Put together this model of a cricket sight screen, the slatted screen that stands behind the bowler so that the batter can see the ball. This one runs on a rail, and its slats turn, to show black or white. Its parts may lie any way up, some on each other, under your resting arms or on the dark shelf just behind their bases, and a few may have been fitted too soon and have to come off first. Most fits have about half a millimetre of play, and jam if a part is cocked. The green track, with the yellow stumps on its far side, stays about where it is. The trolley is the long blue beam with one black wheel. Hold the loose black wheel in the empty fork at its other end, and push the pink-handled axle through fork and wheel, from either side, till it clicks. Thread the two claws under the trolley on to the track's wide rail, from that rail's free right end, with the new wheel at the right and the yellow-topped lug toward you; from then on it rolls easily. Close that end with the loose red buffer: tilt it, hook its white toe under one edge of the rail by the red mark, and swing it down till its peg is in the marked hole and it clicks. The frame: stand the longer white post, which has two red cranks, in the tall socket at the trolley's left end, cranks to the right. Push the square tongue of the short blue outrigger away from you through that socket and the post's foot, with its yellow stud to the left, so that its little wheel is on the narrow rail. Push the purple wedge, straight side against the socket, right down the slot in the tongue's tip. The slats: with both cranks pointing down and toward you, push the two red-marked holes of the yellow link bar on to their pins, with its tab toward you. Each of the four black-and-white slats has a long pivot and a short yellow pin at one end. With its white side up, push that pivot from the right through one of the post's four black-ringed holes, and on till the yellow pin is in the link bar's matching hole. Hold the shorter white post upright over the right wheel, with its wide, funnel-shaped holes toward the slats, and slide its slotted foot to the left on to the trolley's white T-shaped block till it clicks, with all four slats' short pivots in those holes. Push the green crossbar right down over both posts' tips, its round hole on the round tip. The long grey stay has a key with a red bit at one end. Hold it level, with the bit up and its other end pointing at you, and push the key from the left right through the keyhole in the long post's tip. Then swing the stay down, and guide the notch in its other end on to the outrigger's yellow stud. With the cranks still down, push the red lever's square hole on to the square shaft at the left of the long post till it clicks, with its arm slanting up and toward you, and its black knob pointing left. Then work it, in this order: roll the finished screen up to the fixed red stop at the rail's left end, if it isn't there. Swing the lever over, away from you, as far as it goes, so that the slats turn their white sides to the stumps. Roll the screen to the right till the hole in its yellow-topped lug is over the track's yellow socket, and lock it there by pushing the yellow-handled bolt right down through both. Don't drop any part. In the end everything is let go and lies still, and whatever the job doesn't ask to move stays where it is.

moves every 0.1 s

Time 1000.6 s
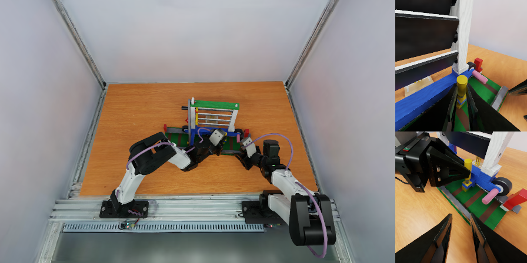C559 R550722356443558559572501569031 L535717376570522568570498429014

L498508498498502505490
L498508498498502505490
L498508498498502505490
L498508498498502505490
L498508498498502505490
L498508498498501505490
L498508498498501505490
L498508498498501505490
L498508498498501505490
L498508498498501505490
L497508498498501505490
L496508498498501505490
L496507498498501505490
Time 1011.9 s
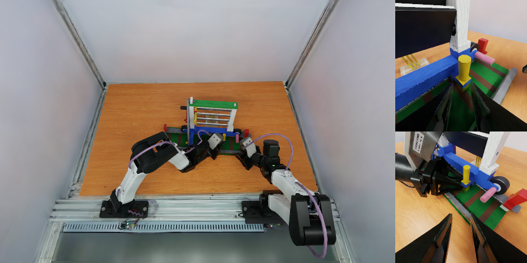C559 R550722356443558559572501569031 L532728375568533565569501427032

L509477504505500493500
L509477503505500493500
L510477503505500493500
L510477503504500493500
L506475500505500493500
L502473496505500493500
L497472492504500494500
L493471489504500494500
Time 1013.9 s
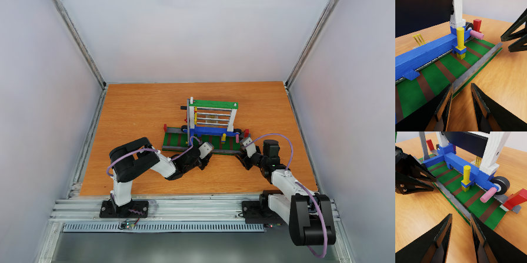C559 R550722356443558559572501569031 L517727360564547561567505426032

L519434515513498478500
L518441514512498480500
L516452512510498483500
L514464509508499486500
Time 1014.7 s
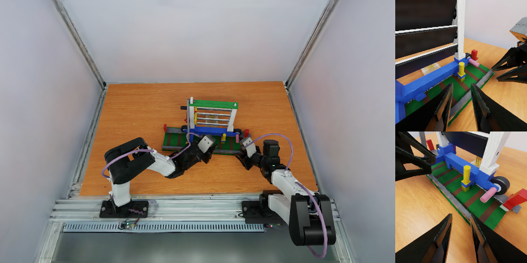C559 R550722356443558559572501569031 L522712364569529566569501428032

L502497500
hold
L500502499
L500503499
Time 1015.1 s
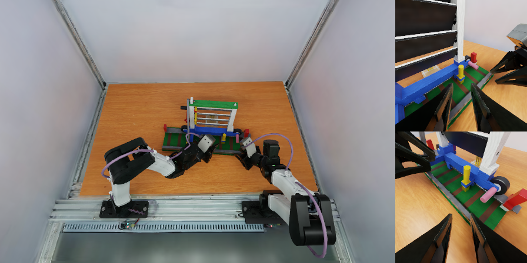C559 R550722356443558559572501569031 L522711364570527566569500427032

L500503500
L500503500
L499503500
L499504500
L499504500
L499504500
R505498502495505499500 L490512490497499505500
R509496505490510498500 L482519481494497508500
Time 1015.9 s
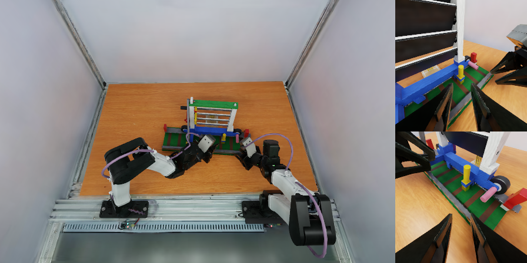C559 R550722356444559558573503568031 L522711363569528567569501428032

R514482512489515497500 L472511478493496510500
R516468518491518496500 L463499478492494510500
R514468516493516497500 L464489487494494508500
R516460513493519497500 L461481499494491508500
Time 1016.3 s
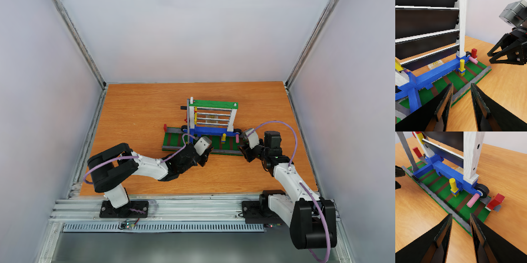C559 R553713362454563562582504557031 L515706358566533568572501430032

R519455511491521496500 L457485507492490511500
R522443507492524496500 L449486514489488513500
R524434504494526496500 L446477520489486513500
R526437493495526497500 L443468521490485511500
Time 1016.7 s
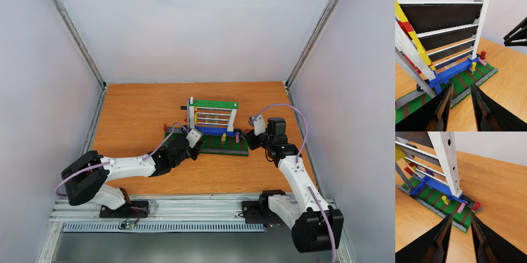C559 R557696367466565568590502543031 L505698361558540571577501436032

R526440486495525498500 L441468516489486511500
R525447482496522498500 L435473510488487511500
R522452481498520499500 L432476506487487511500
R517467483498515499500 L438483499487489510500
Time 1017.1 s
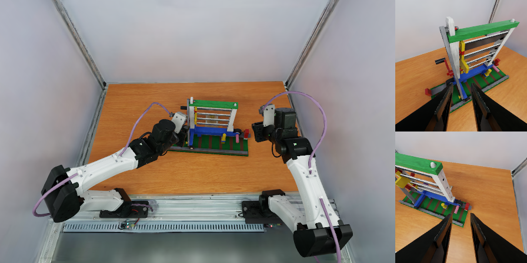C559 R563674364481564574597502523031 L486679368543546578587502451032

R513479485498511499500 L446488494487491509500
R510485489499508499500 L452493490487493508500
R507489492500506499500 L466502491489495507500
R505490495501504499500 L466500490490495506500
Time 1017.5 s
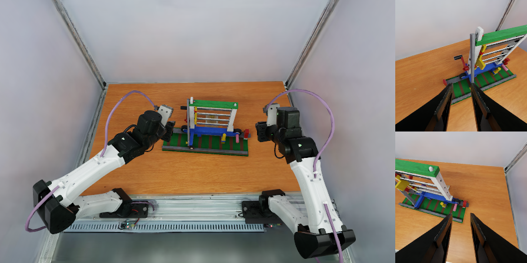C559 R565671361486566574598502517031 L473673367534553578591503458032

R504491497501503500500 L464496488490495504500
R504492498502503500500 L457490488491493504500
R503492499502503500500 L466490490493495502500
R503492500502503499500 L468491487493495502500
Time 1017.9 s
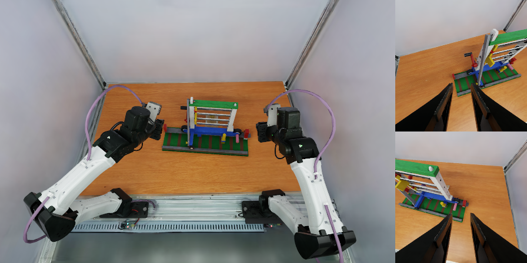C559 R565670361487566574599502516031 L463667365527557578594503465032

R503493500 L467495485492496503500
R502494500 L460494484491494503500
R501498500 L456488484493493501500
L456486484495493500500
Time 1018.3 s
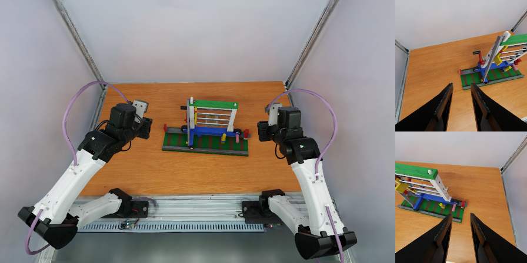C559 R566669361489565575599501514031 L451662362521559578596501474032

L460489485496494501500
L465501490495495501500
L472511495495497502500
L477517499495498502500
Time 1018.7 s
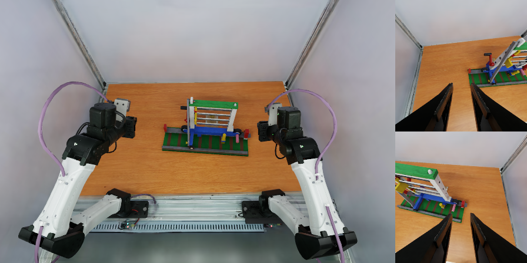C559 R566669361489565575599501514031 L438658360513559580599500484032

L483518500495499502500
L490520500495501501500
L494523500494501501500
L496523500495502501500
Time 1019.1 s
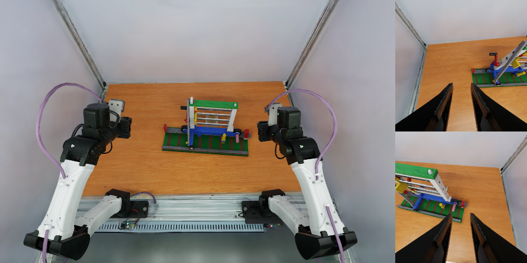C559 R566669361489565575599501514031 L434660360510560579599500487032

L497522501495502501500
L496521502496501501500
L497519503497501501500
L497518503497501501500
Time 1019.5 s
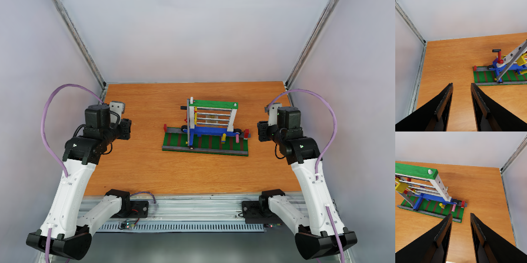C559 R566669361489565575599501514031 L433663360509562578599501488032

L497516504
L498513504
L500511503
L501511502
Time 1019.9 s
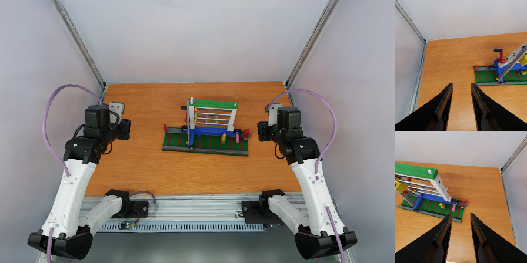C559 R566669361489565575599501514031 L432664361508563577599501488032

L501511502
L501511502
L501509501
L500505501
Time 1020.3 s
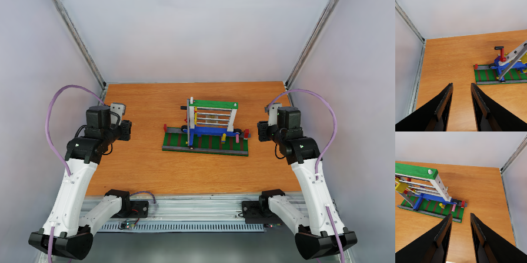C559 R566669361489565575599501514031 L432667361509564576599501487032

hold
hold
hold
hold
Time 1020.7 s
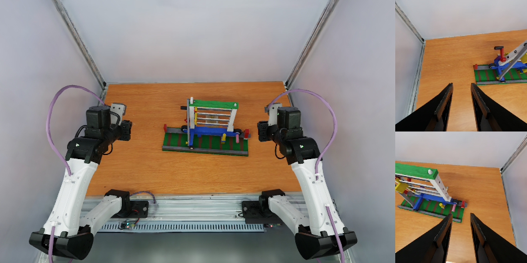C559 R566669361489565575599501514031 L432667361510564576599501486032

hold
hold
hold
hold
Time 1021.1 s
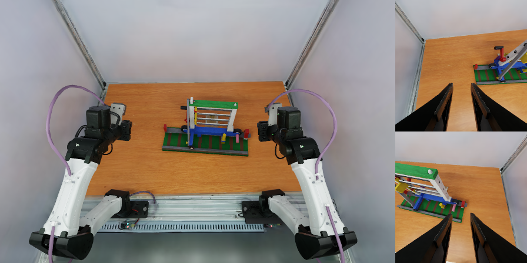C559 R566669361489565575599501514031 L432667361510564576599501486032

hold
hold
hold
hold
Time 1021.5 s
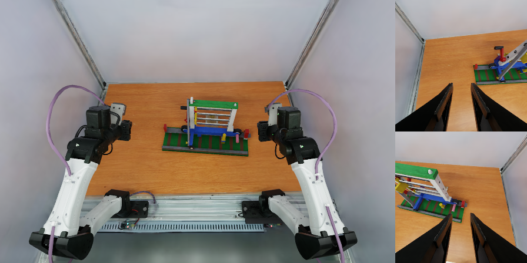C559 R566669361489565575599501514031 L432667361510564576599501486032

hold
hold
hold
hold
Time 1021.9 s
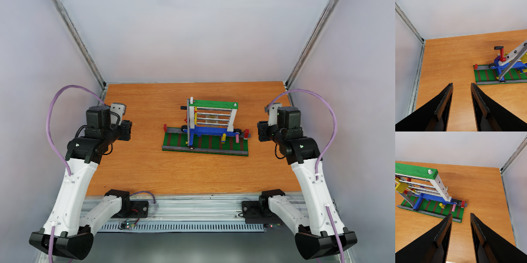C559 R566669361489565575599501514031 L432667361510564576599501486032

done
